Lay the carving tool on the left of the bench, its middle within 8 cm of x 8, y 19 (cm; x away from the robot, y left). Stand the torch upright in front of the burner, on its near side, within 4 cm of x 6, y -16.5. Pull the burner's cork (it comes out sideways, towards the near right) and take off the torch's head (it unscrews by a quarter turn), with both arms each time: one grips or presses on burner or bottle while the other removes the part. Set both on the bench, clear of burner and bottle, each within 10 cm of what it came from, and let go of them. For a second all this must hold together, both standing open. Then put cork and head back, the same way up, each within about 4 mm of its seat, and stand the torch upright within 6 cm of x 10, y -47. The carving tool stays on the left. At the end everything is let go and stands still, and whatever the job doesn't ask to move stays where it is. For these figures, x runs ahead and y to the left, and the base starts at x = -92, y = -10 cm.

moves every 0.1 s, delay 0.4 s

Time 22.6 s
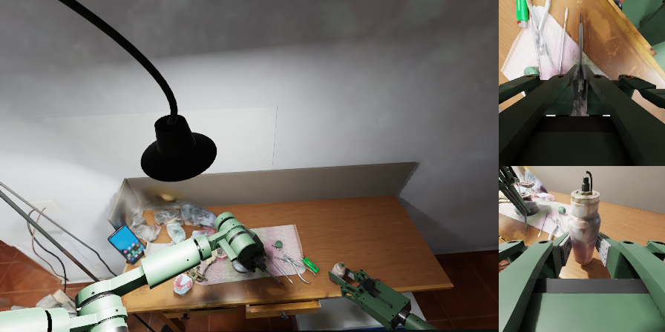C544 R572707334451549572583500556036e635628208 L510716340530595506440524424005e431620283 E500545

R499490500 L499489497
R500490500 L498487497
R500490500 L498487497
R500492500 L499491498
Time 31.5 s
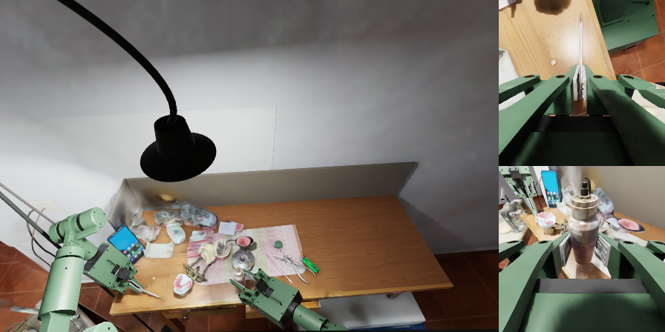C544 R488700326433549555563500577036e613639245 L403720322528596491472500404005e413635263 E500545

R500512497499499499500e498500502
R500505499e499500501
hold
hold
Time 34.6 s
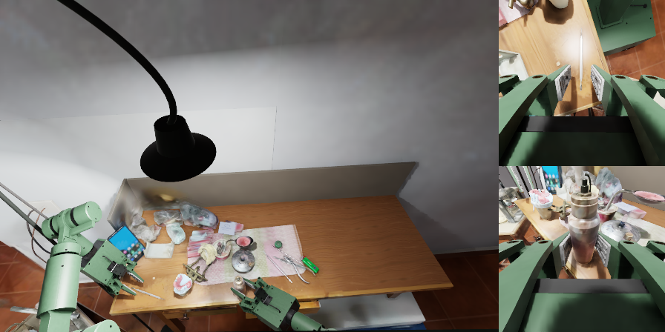C544 R488713324432550553562500579036e610639247 L403713322528596492472500404038e414634264 E500545

L500495500
L500497500
L500497500500500500507
L500497500500500500507
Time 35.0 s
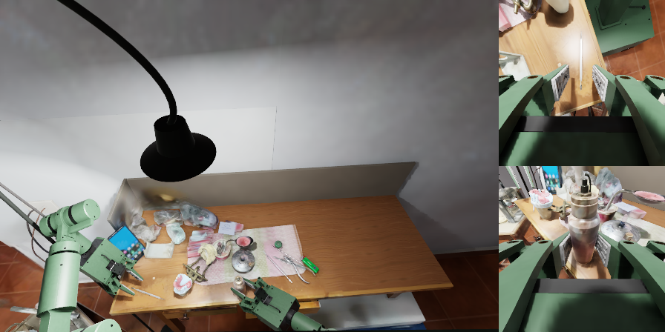C544 R488713324432550553562500579036e610639247 L403710322528596492472500404039e415634264 E500545

L500497501500500500506
L500497501
L500497501
L500497500
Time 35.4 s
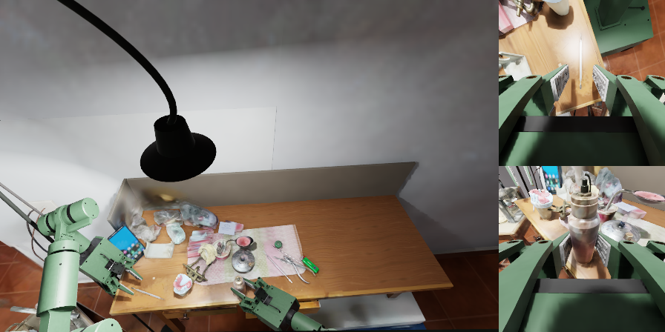C544 R488713324432550553562500579036e610639247 L403709322528596492472500404044e415634264 E500545

L500497500
L500498500
L500498501
L500497500
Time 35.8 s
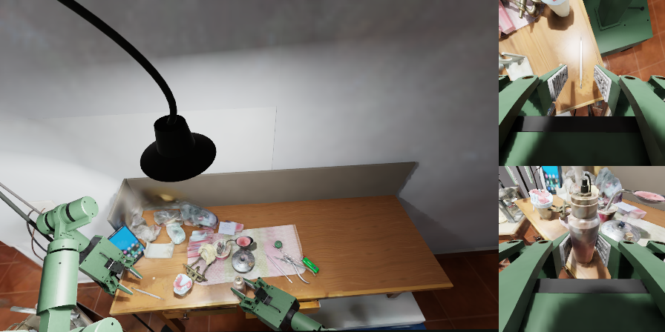C544 R488713324432550553562500579036e610639247 L403708322528596492472500404044e415634265 E500545

L500497500
L500498501
L500498501
L500498500
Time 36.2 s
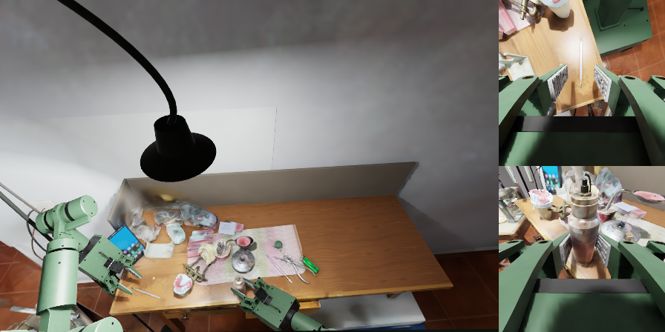C544 R488713324432550553562500579036e610639247 L403707322528596492472500404044e415634265 E500545

hold
hold
hold
hold
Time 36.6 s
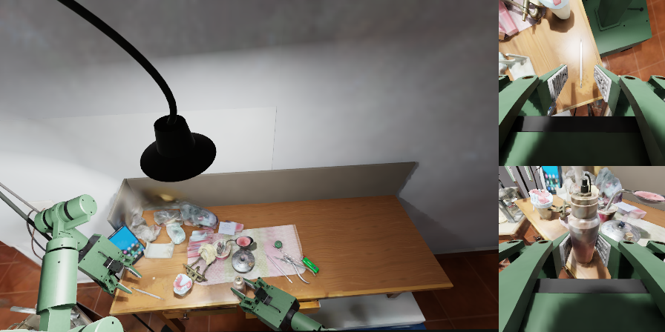C544 R488713324432550553562500579036e610639247 L403706322528596492472500404044e415634265 E500545

L503499502e501500500
L511497506501504500500e502499501
L521496511502509500500e503498503
L531494516503512500500e504497505
L541492518503515499500e505497507
L549490518503518499500e505496509
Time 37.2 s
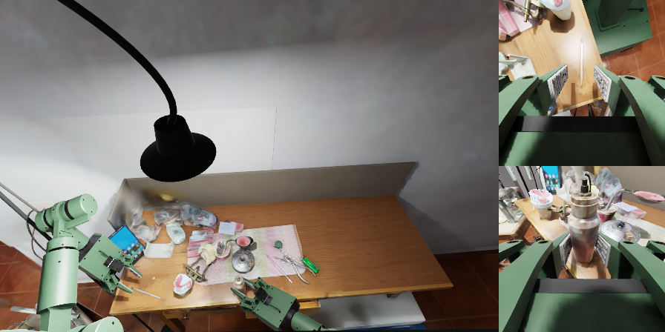C544 R488713324432550553562500579036e610639247 L405706323528596491470500405044e416633266 E500545

L555488517504521500500e507495509
L560486514505522501500e509494509
L563486509505523501500e510494509
L564486503505525502500e510493510
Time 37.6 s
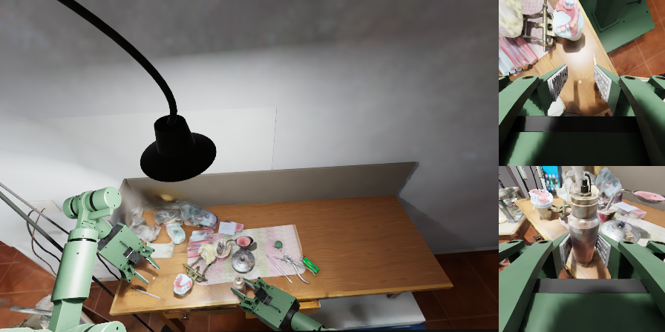C544 R488713324432550553562500579036e610639247 L422702331527596490449505414044e418632269 E500545

L563486498506525503500e511492510
L560486494506524503500e512492509
L556488489506524503500e512491510
L551490486506523504500e512491509
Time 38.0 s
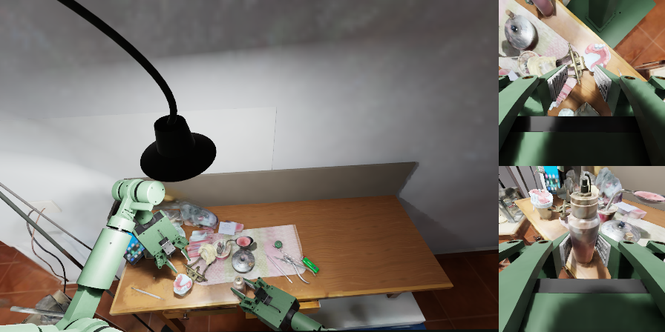C544 R488713324432550553562500579036e610639247 L449696335521597488422509438044e421629273 E500545

L544491484505521505500e512491508
L537493484505519505500e512491507
L531495485506517505500e510493505
L525496486505514504500e508494504
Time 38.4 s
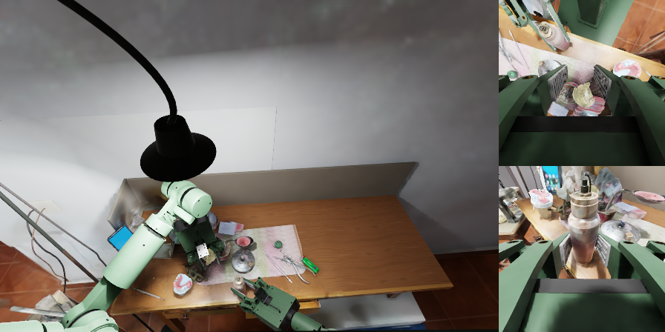C544 R488713324432550553562500579036e610639247 L473691331512599491405509470044e426626277 E500545

L518497488504511504500e507495503
L512498492503508503500e506496502
L507499496502505501500e503498501
L503500498e501499501
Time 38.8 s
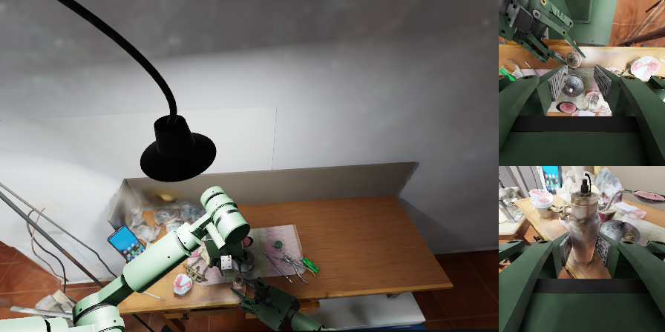C544 R488713324432550553562500579036e610639247 L487689324503600497400503496044e430623279 E500545

hold
hold
hold
hold
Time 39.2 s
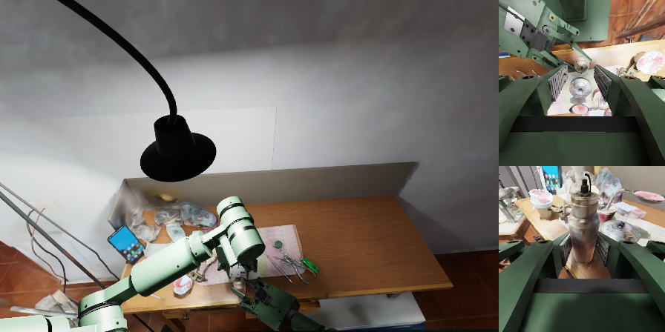C544 R488713324432550553562500579036e610639247 L491689322500600500400500504044e432622280 E500545

L499505501
L498511501
L498512500
L499507500
L499506500e505502494
L499508500e505503492
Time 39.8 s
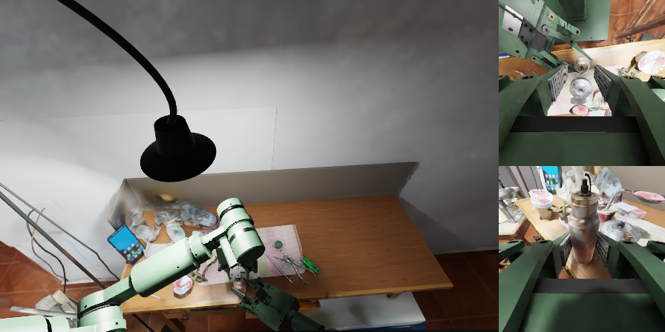C544 R488713324432550553562500579036e610639247 L491691322500600500400500504044e432622280 E500545

L500508499
L500507500500500500496
L500507500
L500507499
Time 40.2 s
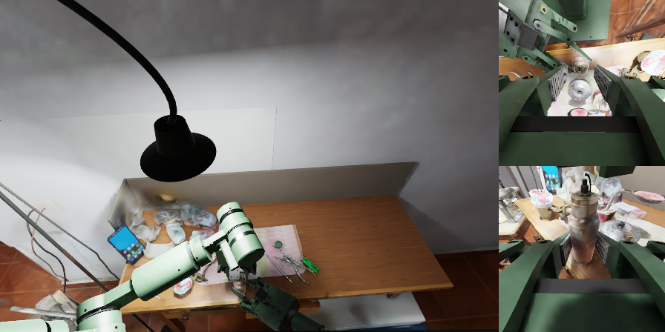C544 R488713324432550553562500579036e610639247 L490694322500600500400500504044e432623278 E500545

L500505500
L499504500
L499504500e504501495
L500504500e505500495
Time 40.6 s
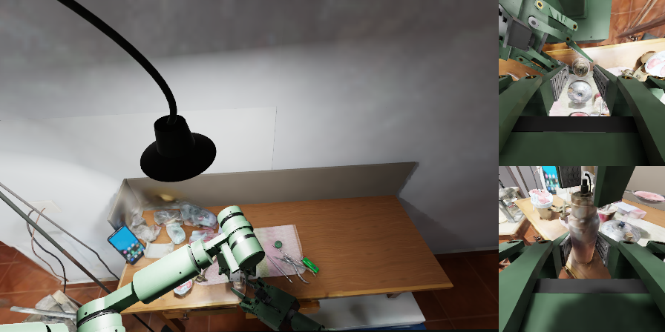C544 R488713324432550553562500579036e610639247 L490697322500600500400500504040e432624277 E500545

L501503499
L500502500500500500495
L500501500500500500495
L500500500500500500489
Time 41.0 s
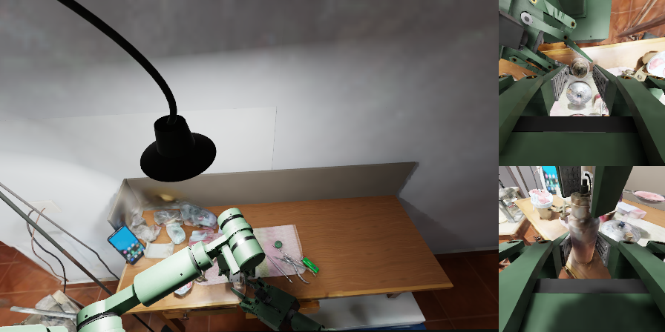C544 R488713324432550553562500579036e610639247 L490699322500600500400500504040e432624276 E500545

L500500500500500500489
L500500500500500500489
L500500500500500500489
L500500500500500500495
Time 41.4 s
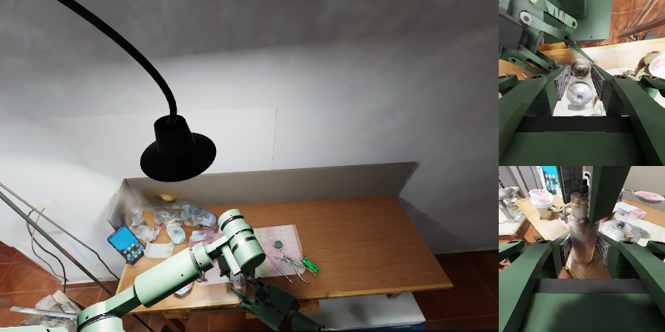C544 R488713324432550553562500579036e610639247 L490699322500600500400500504033e433625275 E500545

L500500500500500500495
L500500500500490500495
L500500500500480500505
L500500499499470500500
